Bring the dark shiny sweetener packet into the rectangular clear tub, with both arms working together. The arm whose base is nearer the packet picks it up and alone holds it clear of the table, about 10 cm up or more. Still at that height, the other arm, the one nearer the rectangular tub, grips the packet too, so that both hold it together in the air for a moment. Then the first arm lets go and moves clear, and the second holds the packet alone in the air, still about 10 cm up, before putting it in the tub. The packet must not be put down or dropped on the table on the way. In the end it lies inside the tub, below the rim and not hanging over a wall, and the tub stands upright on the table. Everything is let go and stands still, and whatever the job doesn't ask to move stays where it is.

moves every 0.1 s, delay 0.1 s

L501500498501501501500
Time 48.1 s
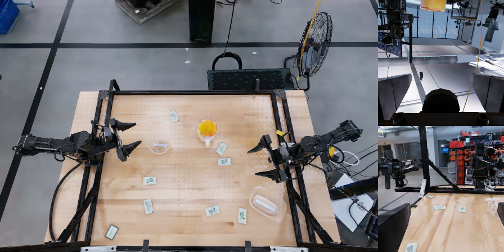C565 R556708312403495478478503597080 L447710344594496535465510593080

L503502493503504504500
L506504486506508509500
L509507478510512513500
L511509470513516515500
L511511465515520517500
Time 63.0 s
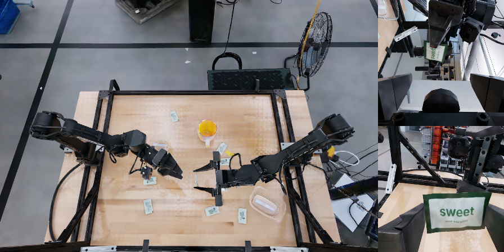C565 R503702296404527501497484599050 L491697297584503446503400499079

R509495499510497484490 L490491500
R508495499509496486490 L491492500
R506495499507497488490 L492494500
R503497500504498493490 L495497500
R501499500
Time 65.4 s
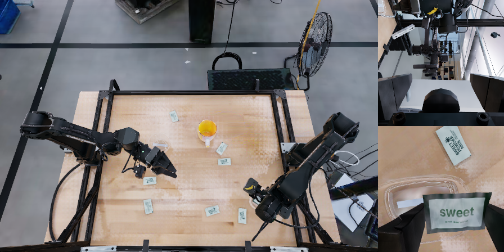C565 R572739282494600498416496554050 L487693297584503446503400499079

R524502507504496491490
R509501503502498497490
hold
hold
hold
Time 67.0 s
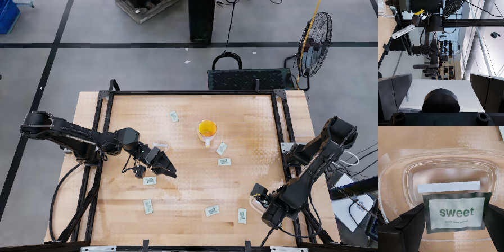C565 R579749281501600501414500551050 L487693297584503446503400499079

R501513498
R500513499
R500514499
R500514499
R500511500
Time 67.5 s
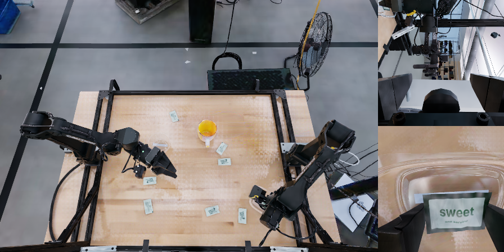C565 R579757280501600501414500551050 L487693297584503446503400499079

R500510500
R501508500
R501506500
R500503500500499500514
R500503500500499500514
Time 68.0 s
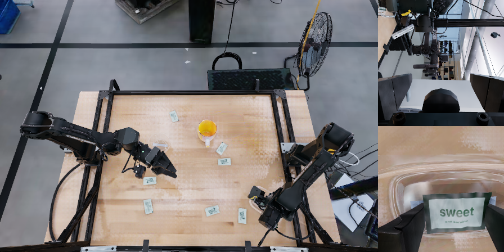C565 R580760280501600501414500551052 L487693297584503446503400499079

R500501500500500500510
R501500501
R500496500
R500493499
R500489500
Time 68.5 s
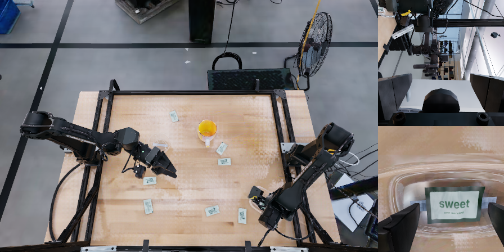C565 R580760280501600502414500550062 L487693297584503446503400499079

R500487500
R500485500
R500485500
R500485500
R500485500
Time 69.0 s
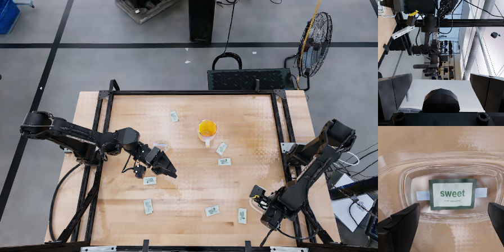C565 R580753280501600502414500550062 L487693297584503446503400499079

R500485500
R500485500
R500485500
R500485500
R500488500
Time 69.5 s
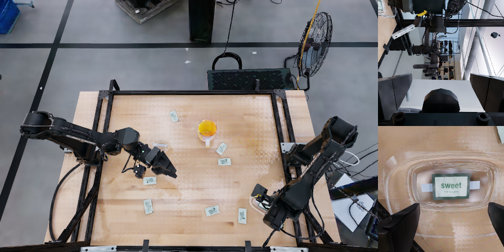C565 R580745280501600502414500550062 L487693297584503446503400499079

R500490501
R500494500
R500497500
hold
hold
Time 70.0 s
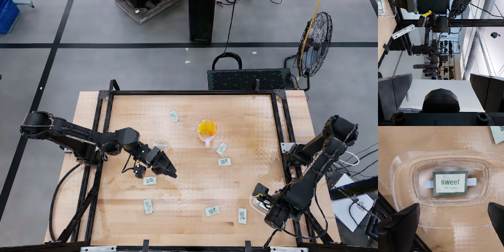C565 R579742280501600501414500550062 L487693297584503446503400499079

hold
hold
hold
hold
hold
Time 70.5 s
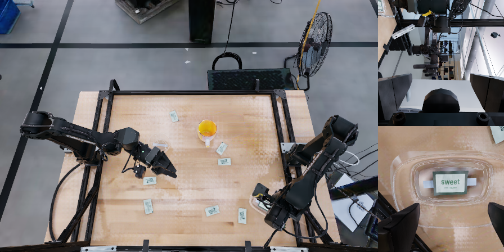C565 R580742280501600501414500550062 L487693297584503446503400499079

hold
hold
hold
hold
hold
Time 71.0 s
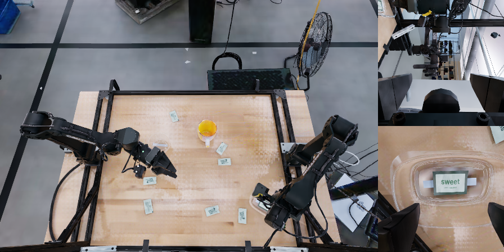C565 R580742280501600501414500550062 L487693297584503446503400499079

done
